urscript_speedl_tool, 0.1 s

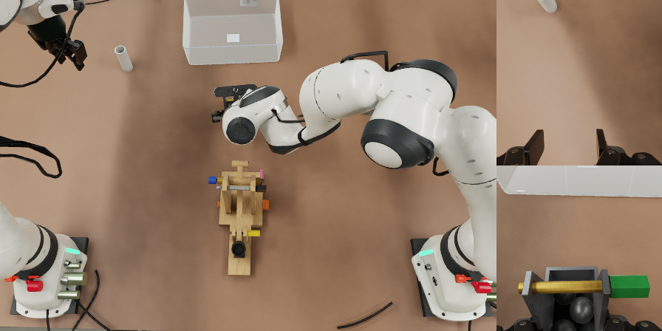R -58 1125 717, -8 74 66, 99 0 12, 54. L -455 823 670, 1 100 0, 91 -1 -41, 54. Camera 1154, -1 91 42, 100 1 0

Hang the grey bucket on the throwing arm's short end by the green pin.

speedl(in_tool([0.062, 0.011, -0.066, -0.05, -0.03, -0.05]), a=5) # right
rq_move(213) # right
speedl(in_tool([0.000, 0.000, 0.000, 0.00, 0.00, 0.00]), a=5) # left
rq_move(102) # left
